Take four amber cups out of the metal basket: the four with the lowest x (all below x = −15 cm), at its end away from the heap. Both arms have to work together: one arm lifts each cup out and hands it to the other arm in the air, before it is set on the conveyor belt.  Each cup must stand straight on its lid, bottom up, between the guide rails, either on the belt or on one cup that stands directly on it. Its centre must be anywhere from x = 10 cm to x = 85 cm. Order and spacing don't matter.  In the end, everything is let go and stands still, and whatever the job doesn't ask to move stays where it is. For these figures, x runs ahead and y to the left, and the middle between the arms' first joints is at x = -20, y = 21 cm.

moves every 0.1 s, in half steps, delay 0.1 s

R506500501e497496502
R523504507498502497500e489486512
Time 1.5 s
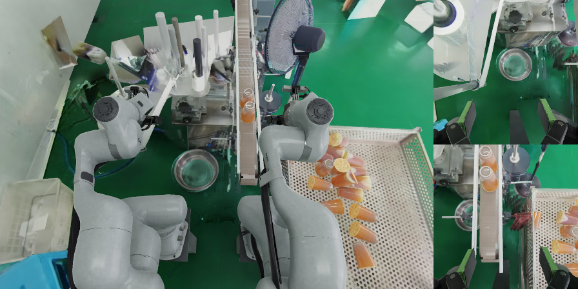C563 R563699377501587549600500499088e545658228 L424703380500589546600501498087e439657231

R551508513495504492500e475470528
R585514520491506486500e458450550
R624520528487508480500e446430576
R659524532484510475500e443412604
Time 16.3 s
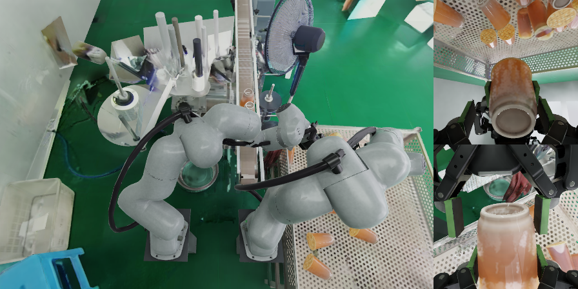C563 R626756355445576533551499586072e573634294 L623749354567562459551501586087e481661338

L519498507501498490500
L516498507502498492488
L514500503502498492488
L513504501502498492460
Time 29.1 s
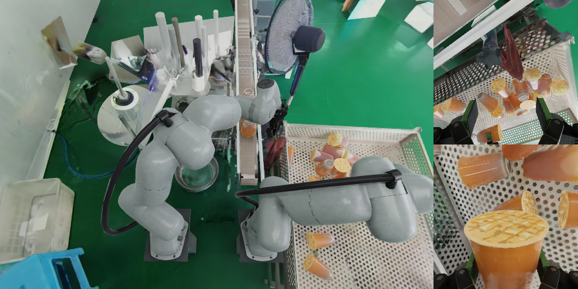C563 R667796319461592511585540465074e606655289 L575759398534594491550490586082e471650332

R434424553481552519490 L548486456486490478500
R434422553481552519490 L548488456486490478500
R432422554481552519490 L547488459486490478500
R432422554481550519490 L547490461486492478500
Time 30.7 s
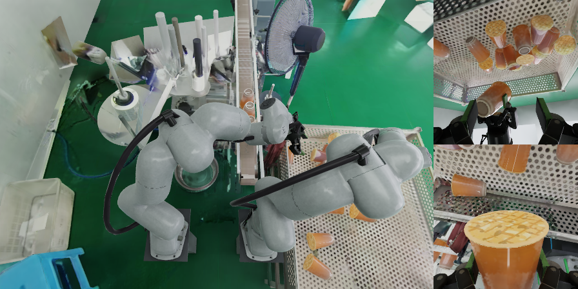C563 R640768350443581514498516401074e590643301 L603751372564575482532496595082e473650331

R452442537488530515490 L559454477488496481500
R452442537488530515490 L560452479488496481500
R458448531493522511490 L551462487490496485500
R459450528494518509490 L547466489490496485505
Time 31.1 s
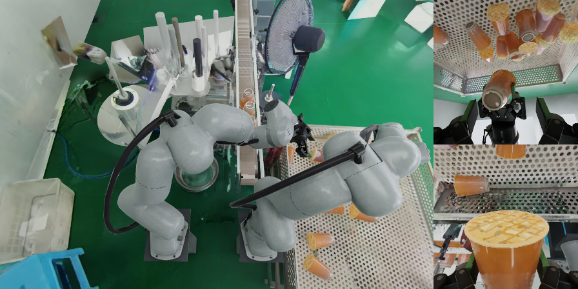C563 R636765354441579515485507401074e588642301 L609746368567572481530497595082e474650330

R460452527495516508490 L546470490491496486505
R460452527496514509490 L546470490491496486505
R460452527498512508490 L544472491491496486500
R464454525500512507490 L543474494490496488500
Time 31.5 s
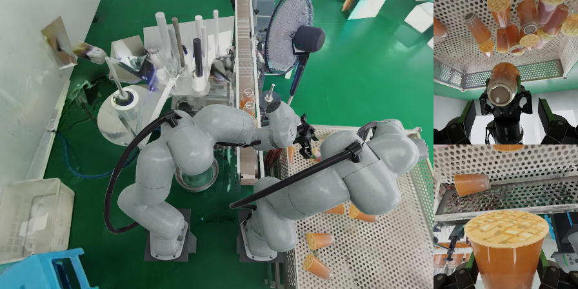C563 R634762357440579514479502402074e587641302 L612743365569570481530497595087e474650330

R465454524500512507490 L540476496490496488500
R466456521500510507490 L538476497490496488500
R466456521500510507490 L538476497491496489500
R468458520501510506490 L537478498491496489500
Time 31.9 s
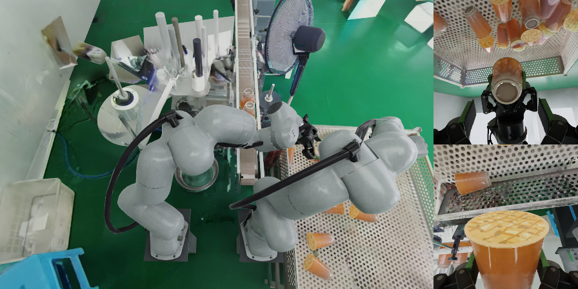C563 R633761359439578515476500403074e586641302 L613742364570568480529498596087e475650329

R468460517503508505490 L533480500491496489500
R471462514503506505490 L530484502492496491500
R473464510503504505490 L527486505492496491500
R474466512505504504490 L527486505492496491500
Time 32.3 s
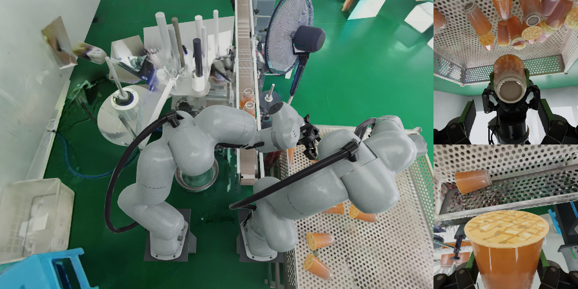C563 R632760359439578515474498403074e585641302 L615741363571568480529498596087e475650329

R476466510505504504490 L527486505492496491500
R476466510505504504490 L527486505492496491500
R479470508 L522488505495498492500
R486478504 L515494505
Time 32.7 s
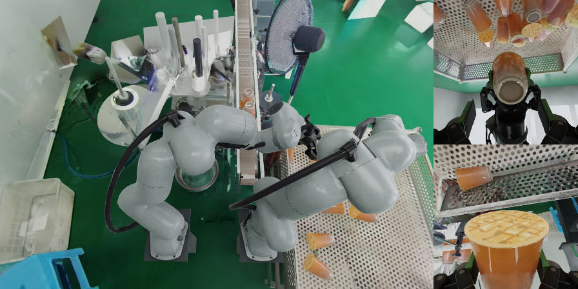C563 R630758361438577516473499404074e584640302 L617740363572566479527500596087e476651330

R491488501 L508496505
L500498504
R502504499 L497498502
R504506500 L494498501
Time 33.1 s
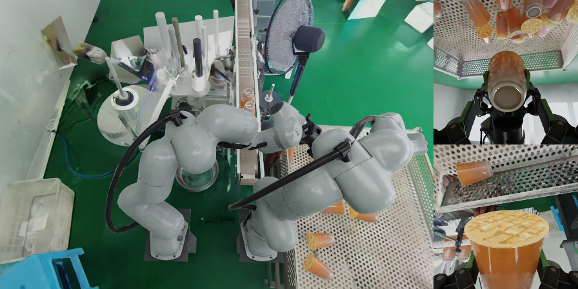C563 R628755361438577517473500404074e581638302 L619739364574564479527501596087e476652331

R506506501 L494498499
R507506503 L494500499
R507506503 L495502496
R505506504 L495502496
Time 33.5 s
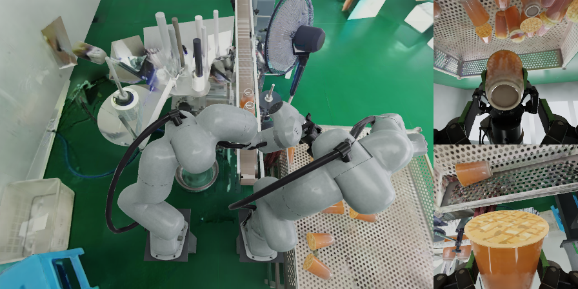C563 R628755360438577517473500404074e581638302 L619739364574564479527500596087e476652331

R505506504 L495502496
R505504504 L495502496
R505504504 L493502497
R508502505 L495502496
R508500505 L496500498
R508498505 L496498498
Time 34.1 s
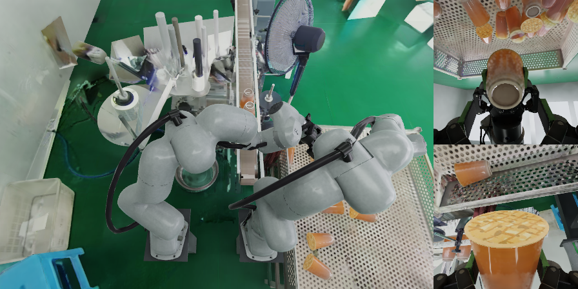C563 R628756360438576517473499404074e581639302 L618739364574564479527500596087e476652331

R507498503 L497498499
L497498499
L497498499
L497498499
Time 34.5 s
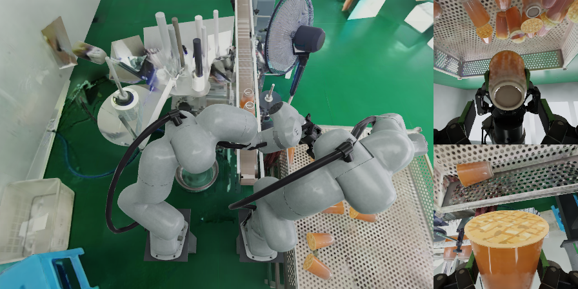C563 R629756361438577518473500404074e582639302 L618739364574564479527500596087e476652331

L497498499
L497498499
L497498499
L515516498
L533536496500500496500
L553552490
L572566488
L572554495
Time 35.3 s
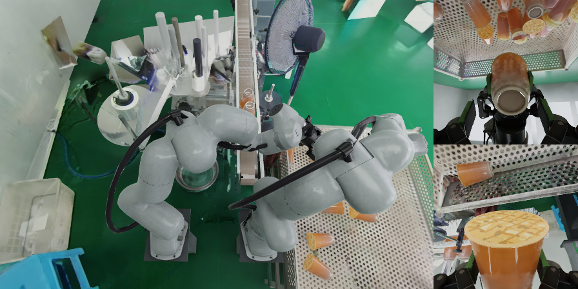C563 R629756361438576518473500404074e582639302 L619742362574564478528500596087e477654332

L561538504
L546524513
L532514518
L528512518503498498488
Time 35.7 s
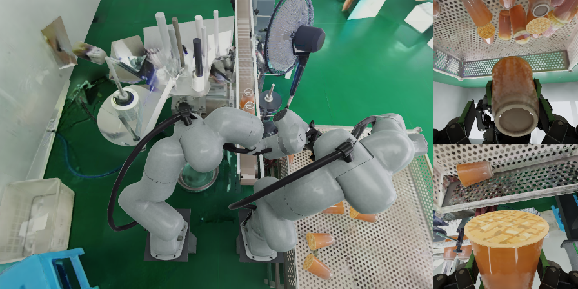C563 R629756361438576518473500404074e582639302 L624747360575563477528501596087e482658334

L527512514503498498488
L525514510502498499460
L519514504502498499467
L515512505503500501469
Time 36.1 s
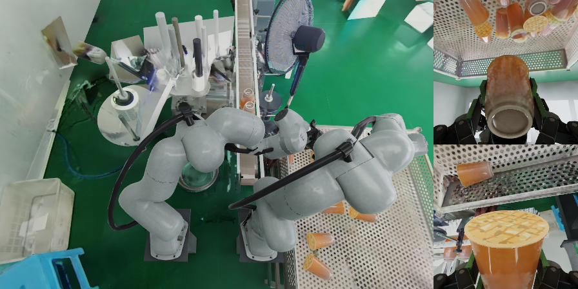C563 R629756361438577518473500404074e582639302 L627747362575562478527501596070e483660334

L512512500501500502479
R497500499500500500514 L509510499501500502479
R496500500500500500514 L509510499501500502479
R494498499498498501514 L509510499
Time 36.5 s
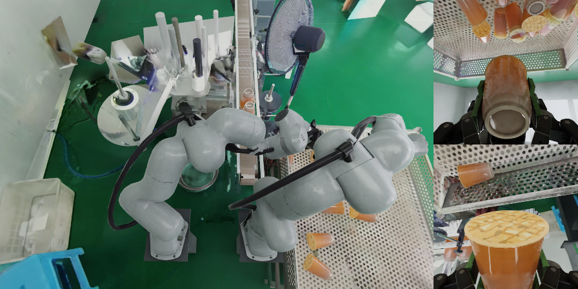C563 R629756361439577518472500404077e582639302 L627747362576562479527500596065e484661335

R494498499498500501511 L509508499
R496500498 L508496502
L509484506
L506478506
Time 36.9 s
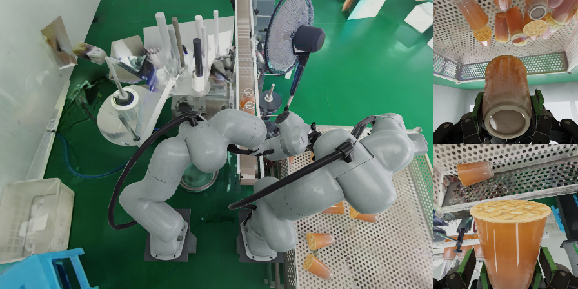C563 R629756361438577518473500404088e582639302 L628751362575563479528499596065e485662335

L502482503
L499490498
L494496494
L493498493
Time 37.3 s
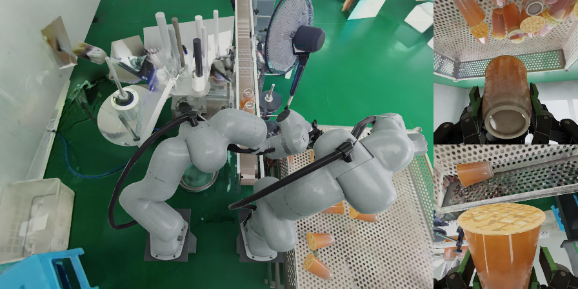C563 R629756361438577517473500404088e582639302 L629749363575562479527499596065e485662335

R524496490 L494498494
R549492481 L494498494
R570494468 L472498504
R582502461 L449498513
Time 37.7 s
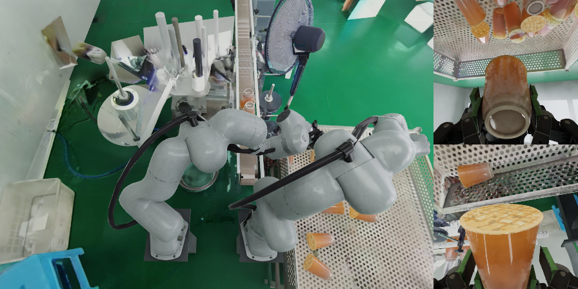C563 R632754359439577518471500404088e583639301 L629749362575562479527500596065e484661335

R574522449501494497500 L429496523505504508490
R564538441503490493500 L414494528510508512490
R542554436504486491500 L407492525516512518490
R527562434501484487500 L406492524516512521490
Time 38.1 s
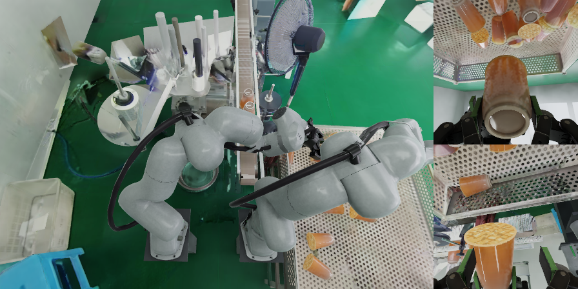C563 R640755352440578518471499404088e586641300 L623749366573565480527498596065e481659335

R515566434502486485500 L405492522515512524490
R505570433503486482500 L407494521515510524490
R496570429503486482500 L408494520515510524490
R494568426502484480500 L410496519515510524490
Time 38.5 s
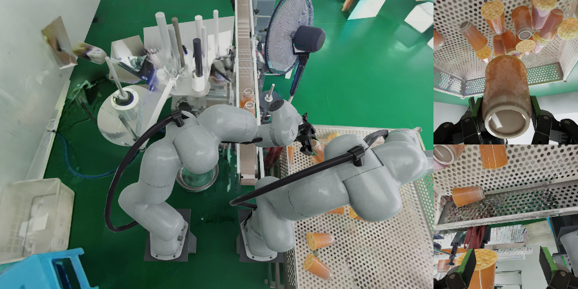C563 R643763343444581516475501403088e587641298 L611748371565574482533494594065e477653331

R492562423500484481500 L410496519513512525490
R489558422500484481500 L411496520513512525490
R489554422502486480500 L412494522512512523490
R489554422501486478500 L414494521512510523490
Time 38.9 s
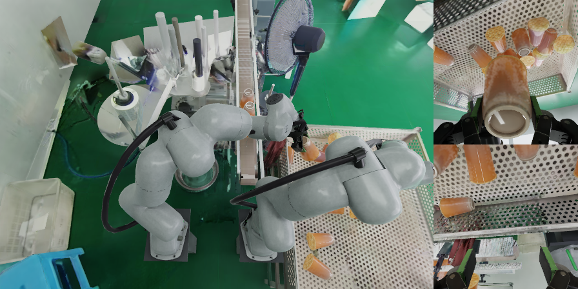C563 R642773331449585513479503402088e587641297 L598748376554583485540491591065e473648327

R488554420501484478500 L414494521512510523490
R488554420499484479500 L415494518512512523490
R487552423499484479500 L415492518512512523490
R487552423499484479500 L415492518512512523490
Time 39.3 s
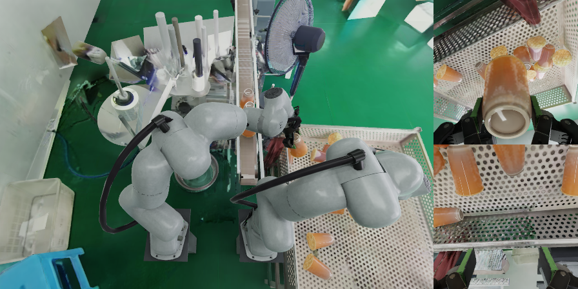C563 R642781321455589511483504401088e586640295 L588747380544589488546490588065e470645325

R487552423500482481500 L414492521510512524490
R487552423500482481500 L414492521510512524490
R488552425500482481500 L416492520510514524490
R488552425498484482500 L416492520510514524490
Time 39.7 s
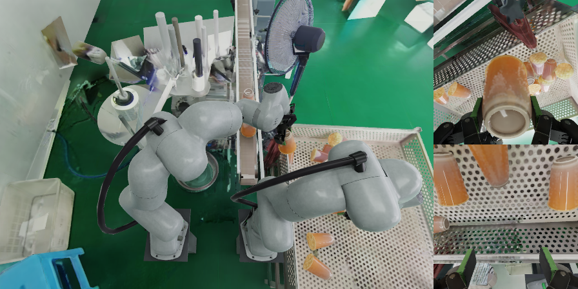C563 R641789310462592508488504401088e586640293 L576747384533594491552490585065e467643322

R488554425498482482500 L417492519510514524490
R489556426498482482500 L417492519508514524490
R490560428498482482500 L416492517508514524490
R490564428499482484500 L415494518508514524490
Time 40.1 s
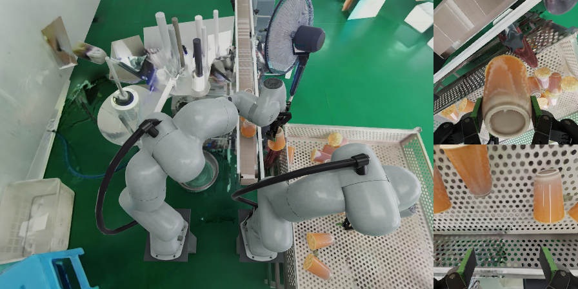C563 R639795301468595506492504400088e586640291 L567746388522597494557492582065e465641321

R490566428498482485500 L416498520508514524490
R490568428498482485500 L417504519508516524490
R491570430498482485500 L419512518506516525490
R491570433498482485500 L421520517506518525490
